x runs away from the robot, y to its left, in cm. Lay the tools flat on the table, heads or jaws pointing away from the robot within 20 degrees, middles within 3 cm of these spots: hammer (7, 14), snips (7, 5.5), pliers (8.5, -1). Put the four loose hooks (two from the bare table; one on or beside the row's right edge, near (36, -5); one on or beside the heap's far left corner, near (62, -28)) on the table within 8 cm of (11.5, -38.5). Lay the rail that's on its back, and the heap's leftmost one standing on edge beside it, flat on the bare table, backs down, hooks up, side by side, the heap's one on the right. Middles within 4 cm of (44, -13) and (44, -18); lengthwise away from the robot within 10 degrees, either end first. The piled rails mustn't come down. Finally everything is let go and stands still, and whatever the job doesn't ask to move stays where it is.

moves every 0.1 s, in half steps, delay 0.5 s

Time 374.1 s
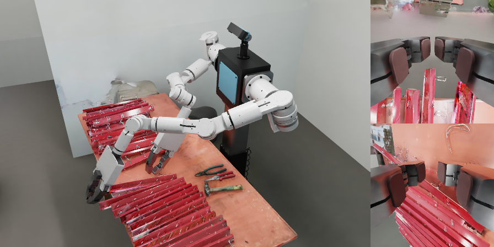C534 R452808586451579464567561543035e483727704 L383800528449582474456500590021e522713554

hold
hold
hold
hold
hold
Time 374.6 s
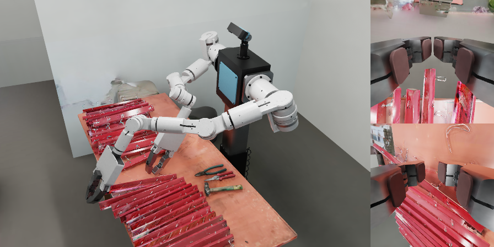C534 R452808586451579464567561543035e483727704 L383800528449582474456500590018e522713554

hold
hold
hold
R499506502 L502512501
R499510502 L504524501
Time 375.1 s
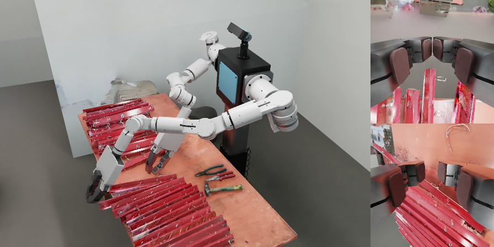C534 R452808586451579464567561543035e483727704 L383800528449582474456500590019e522713554

R499512502 L506530500
R497512501 L506530500
R499512502e507524505 L504526499
R499512502e509526503 L504524501
R504518501 L506526502
